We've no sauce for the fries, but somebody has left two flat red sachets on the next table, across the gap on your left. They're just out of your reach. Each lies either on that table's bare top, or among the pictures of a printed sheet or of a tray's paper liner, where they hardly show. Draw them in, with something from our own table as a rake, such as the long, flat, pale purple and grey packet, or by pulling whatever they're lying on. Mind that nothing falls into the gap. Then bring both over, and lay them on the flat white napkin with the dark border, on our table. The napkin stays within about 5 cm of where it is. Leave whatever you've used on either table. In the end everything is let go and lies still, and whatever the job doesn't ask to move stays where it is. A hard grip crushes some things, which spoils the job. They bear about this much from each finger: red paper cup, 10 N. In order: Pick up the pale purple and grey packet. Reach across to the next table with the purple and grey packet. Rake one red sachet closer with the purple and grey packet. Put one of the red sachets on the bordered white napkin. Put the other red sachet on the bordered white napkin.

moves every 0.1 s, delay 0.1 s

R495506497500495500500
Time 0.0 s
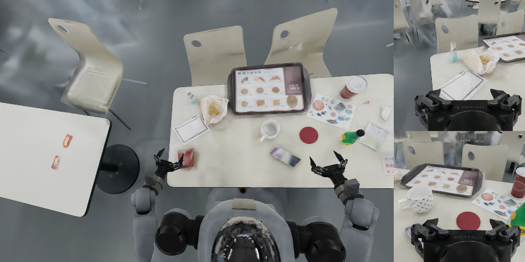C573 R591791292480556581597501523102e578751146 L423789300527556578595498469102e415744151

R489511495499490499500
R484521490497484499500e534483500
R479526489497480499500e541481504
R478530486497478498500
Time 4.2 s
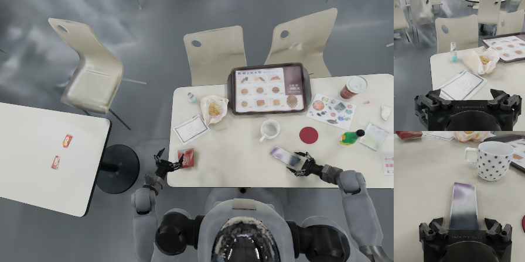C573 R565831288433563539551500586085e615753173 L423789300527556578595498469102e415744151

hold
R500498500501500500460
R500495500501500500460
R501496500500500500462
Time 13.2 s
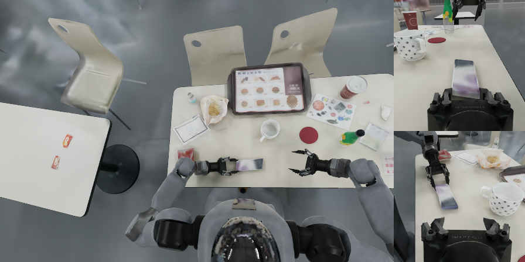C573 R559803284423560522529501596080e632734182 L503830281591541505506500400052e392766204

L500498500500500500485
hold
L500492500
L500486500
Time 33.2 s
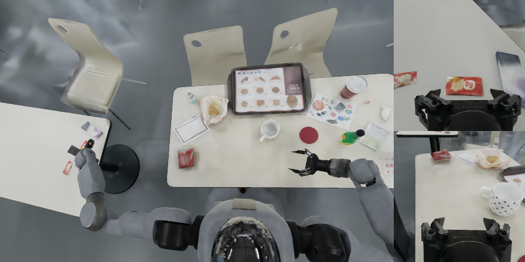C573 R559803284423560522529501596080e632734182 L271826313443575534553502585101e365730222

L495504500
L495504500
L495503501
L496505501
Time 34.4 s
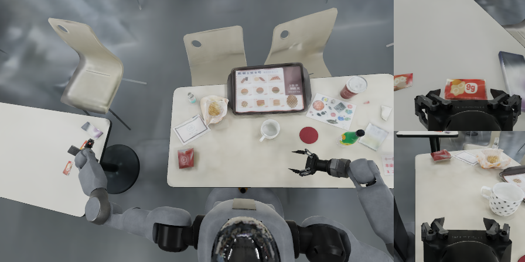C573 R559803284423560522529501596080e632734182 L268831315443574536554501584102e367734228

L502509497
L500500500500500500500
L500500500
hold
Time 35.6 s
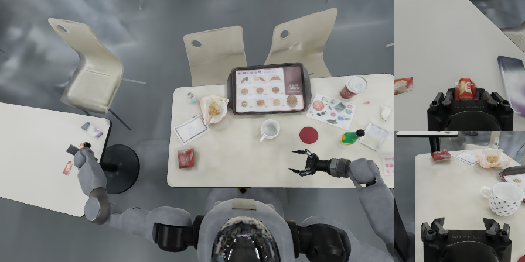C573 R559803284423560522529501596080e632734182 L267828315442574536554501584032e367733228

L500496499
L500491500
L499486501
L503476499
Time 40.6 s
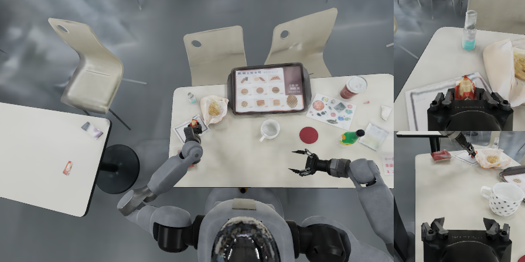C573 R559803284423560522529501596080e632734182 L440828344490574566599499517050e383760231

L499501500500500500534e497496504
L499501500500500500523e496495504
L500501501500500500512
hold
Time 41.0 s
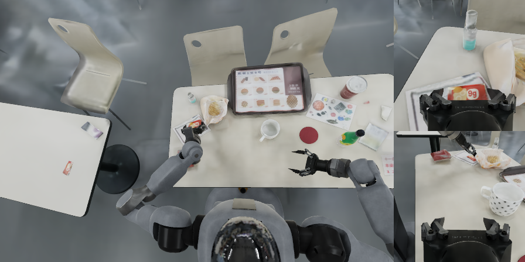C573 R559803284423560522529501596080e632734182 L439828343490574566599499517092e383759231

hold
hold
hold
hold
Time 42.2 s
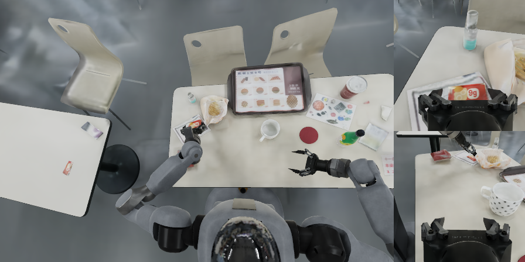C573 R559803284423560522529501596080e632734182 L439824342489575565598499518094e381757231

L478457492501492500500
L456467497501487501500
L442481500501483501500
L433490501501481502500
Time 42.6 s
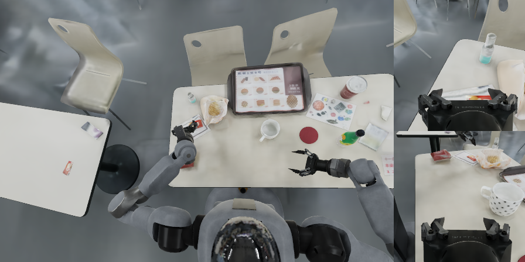C573 R559803284423560522529501596080e632734182 L426812340480575563595499532094e377752229

L431492499501481502500e493491487
L430493496501482502500e493490485
L431494494500483501500
L430494492500484501500
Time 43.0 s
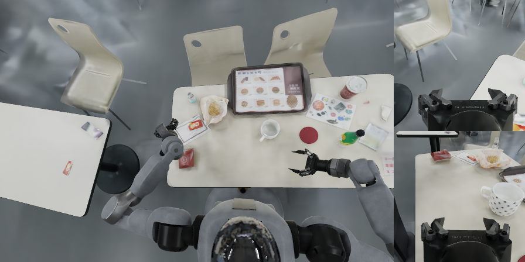C573 R559803284423560522529501596080e632734182 L395809339461574555582500558094e372745224

L429494490500485502500
L431496488500486502500
L431496488501487502500e492483485
L431497486500489502500e493483483
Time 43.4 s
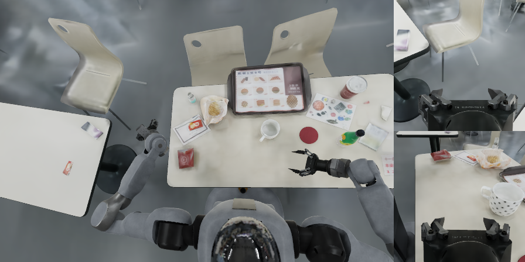C573 R559803284423560522529501596080e632734182 L371806336450572548570501571094e368737220

L431498484500490501500
L430498482500491502500
L431500479500492502500
L433501476500493501500
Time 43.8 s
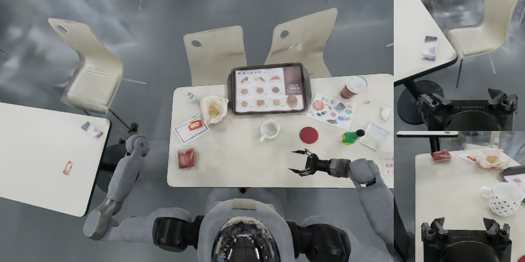C573 R559803284423560522529501596080e632734182 L340806329443571541560501580094e366731211

L432502474500493501500
L433503472500494502500
L433503470500494502500
L434504469500495501500
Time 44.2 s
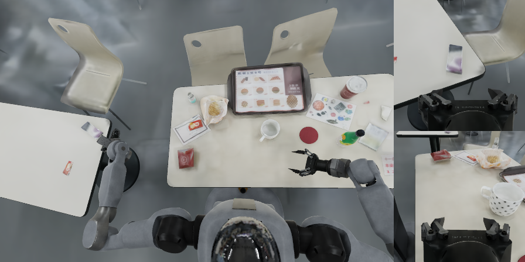C573 R559803284423560522529501596080e632734182 L314806320439570537553502584094e367731204

L434504469500495501500e504504489
L434506467499495501500e503502493
L435508466500495501500
L435511464500495502500
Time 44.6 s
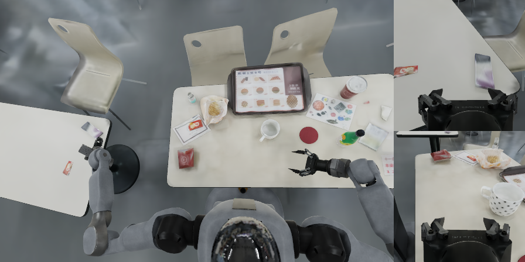C573 R559803284423560522529501596080e632734182 L289808309436569535549501587094e368731201

L437515461499495501500
L440519459499494501500
L441521458499493502500
L446523458499492501507
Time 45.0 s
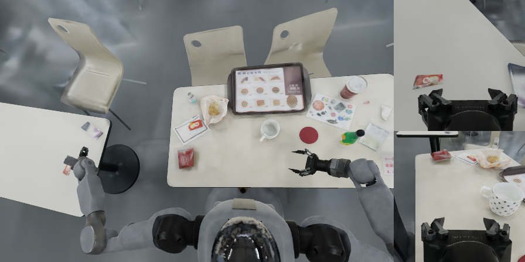C573 R559803284423560522529501596080e632734182 L268814297434568532545501589094e367731203

L449522459500491501507
L459517467500492501506
L469513472499494501500
L484505486499497501500
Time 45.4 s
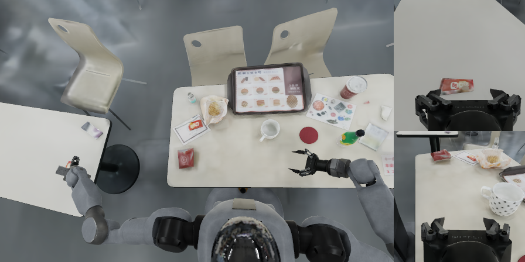C573 R559803284423560522529501596080e632734182 L250823284430567526535501594101e367733211

L494502492
hold
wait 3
L498502500
L497504500500499500500
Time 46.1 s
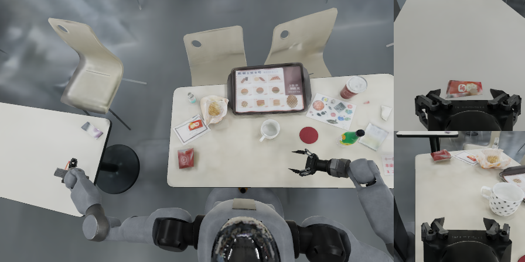C573 R559803284423560522529501596080e632734182 L248823282429567524534502594101e367734214

L497504499
L497505499
L496506498
L497506498500499499500
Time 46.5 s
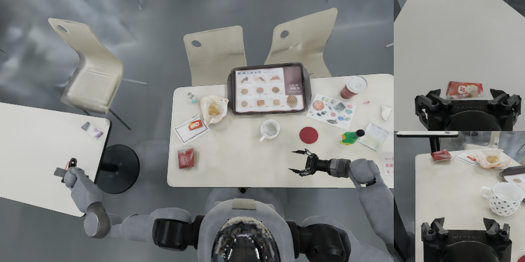C573 R559803284423560522529501596080e632734182 L246824283429566524534502594101e367736216

L497506498
L497506499500499500500
L497506498
L498507498
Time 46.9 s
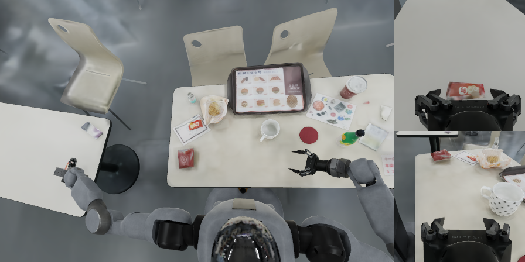C573 R559803284423560522529501596080e632734182 L245826283429567523533502595101e368737220

L498506499500499499500
L498506499
L499506499
L500508498
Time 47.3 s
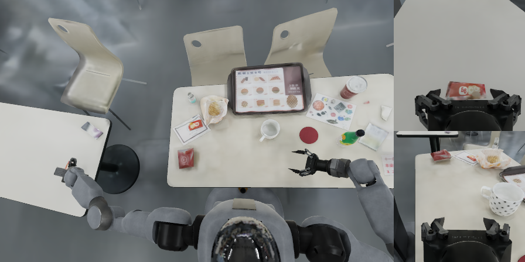C573 R559803284423560522529501596080e632734182 L244828283429567523532502595101e369739223

L500506498
L500506498
L500506499
L501506499
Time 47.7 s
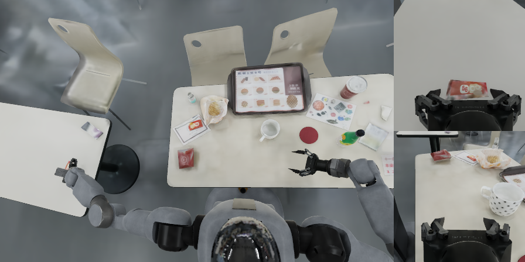C573 R559803284423560522529501596080e632734182 L243829283429567523532502595101e369739225

L500500500
hold
hold
hold
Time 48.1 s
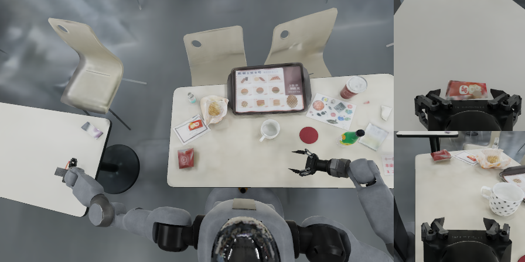C573 R559803284423560522529501596080e632734182 L243829283429567523532502595101e369740226

L500500500500500501460
L500499500500500501460
L501499499500500500460
L502500498500500499460
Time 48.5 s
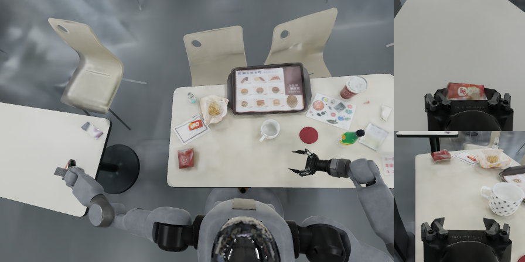C573 R559803284423560522529501596080e632734182 L243828283428566523532502595067e369739225

L502499498500500499462
L502499499500500499476
L502498501500500500489
L501497501
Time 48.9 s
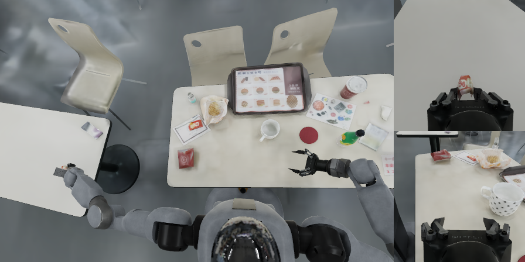C573 R559803284423560522529501596080e632734182 L243827282429566522531502595029e369738223

L500491502
L499486501
L505478501
L511473500
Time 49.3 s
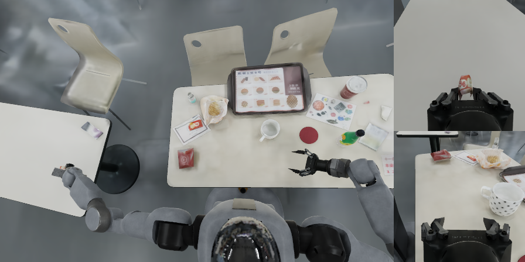C573 R559803284423560522529501596080e632734182 L243822281428566522530502595028e367736219

L509482505
L505493508
L502500503
hold
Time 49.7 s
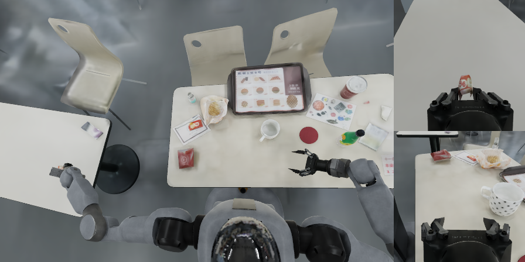C573 R559803284423560522529501596080e632734182 L245818282428566523532502595028e366731213

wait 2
L512498507500502499500
L524496515500505499500
L540492527500508499500
L550490534500510499500
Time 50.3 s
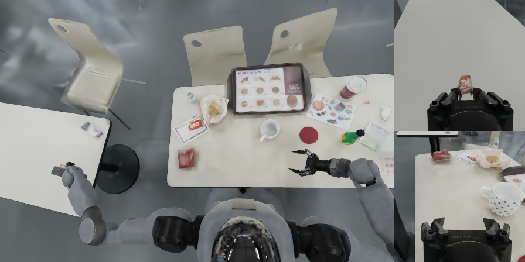C573 R559803284423560522529501596080e632734182 L251817285430567525535502594028e366730209

L558488541500512499500
L561488540500512500500
L563489537500512500500
L563490536500512499500
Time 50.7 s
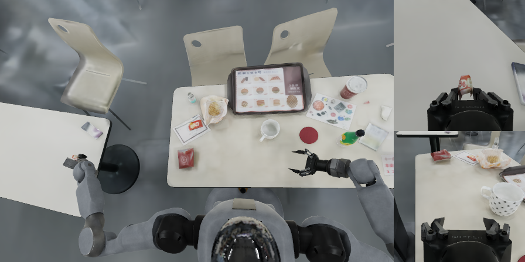C573 R559803284423560522529501596080e632734182 L276812299435568535550502587028e367728199

L564491533500511499500
L565491531500511499500e505505488
L566494528500512499500
L566493527501512499500
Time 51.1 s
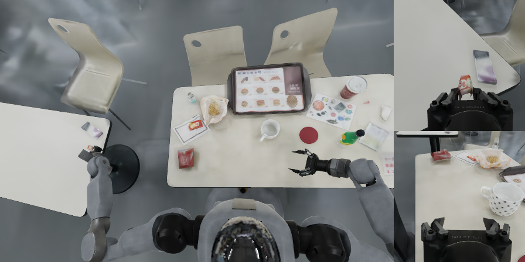C573 R559803284423560522529501596080e632734182 L298809310441569543561502580028e369729195

L567494525500511499500
L567495523500511499500
L569497522500512499500
L568498519500511499500
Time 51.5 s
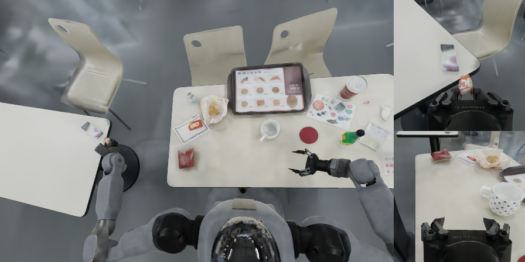C573 R559803284423560522529501596080e632734182 L328807320450569552573501568028e369729193

L569500517500511499500
L569499517500511499500
L570500514500512500500
L570500513500512500500
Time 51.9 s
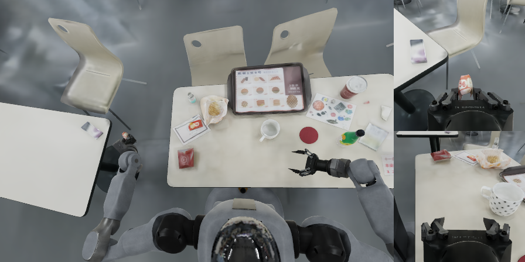C573 R559803284423560522529501596080e632734182 L351807325458570558581501558028e369729195

L570502509499511499500
L570501509500511499500
L570503507500511499500
L570504506500511499500e497506524
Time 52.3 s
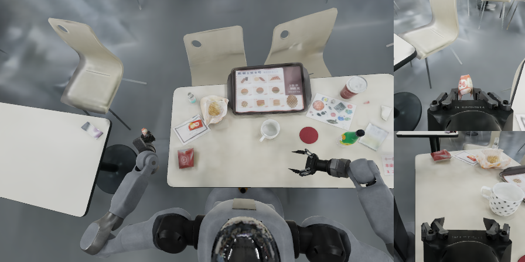C573 R559803284423560522529501596080e632734182 L379808329468571563589501545028e367728202

L569507505500511499500e501514523
L569510503500511499500
L567515499499511499500
L567520496499511498500
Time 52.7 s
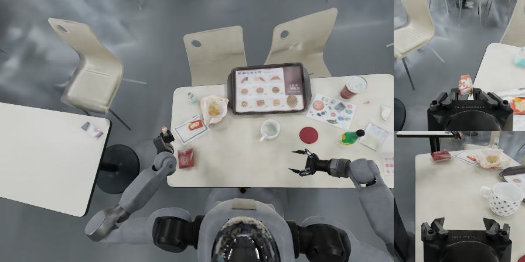C573 R559803284423560522529501596080e632734182 L409813330480571567596500529028e368736211

L561521495500510498500
L555521495500509499500e523540500
L533523497499505500500e519530498
L514526498
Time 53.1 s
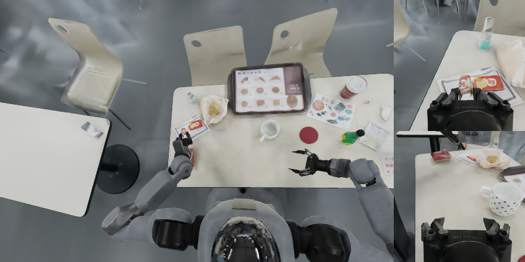C573 R559803284423560522529501596080e632734182 L431822328489572569599498517028e375749213

L501521500
L500517499
L499508501500501500540
L500504500500501500540
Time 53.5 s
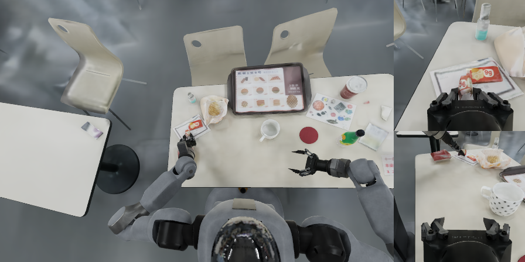C573 R559803284423560522529501596080e632734182 L432828328489572568599499517038e378753213

L499501500500500500540
L499501500500500500537
L499501500500500500525
L499501500500500500513
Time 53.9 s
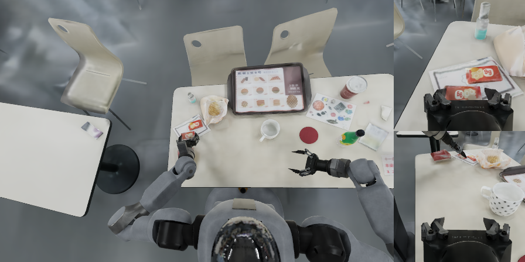C573 R559803284423560522529501596080e632734182 L431828328490572569599499516085e378753213

hold
hold
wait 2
L501491495
L502481491
